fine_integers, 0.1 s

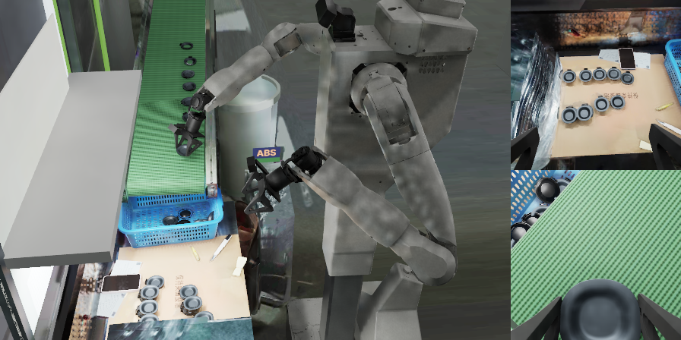R 609 -341 290, 41 19 -89, 63 -76 13, 61. L 383 241 474, 79 1 -61, 1 -100 -1, 89. Base. Head -6 61. Camera 436 1464 1418, -5 -82 -56, -100 6 0
60874,-34097,28972,-28245,-10679,-7215,6086,38311,24092,47413,-28089,-123,-13794,8909,0,0,0,-1002,10579

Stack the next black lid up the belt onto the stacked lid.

60621,-31268,28704,-28046,-10811,-7183,5505,38315,24105,47435,-28095,-132,-13801,8909,0,0,7,-1002,10585
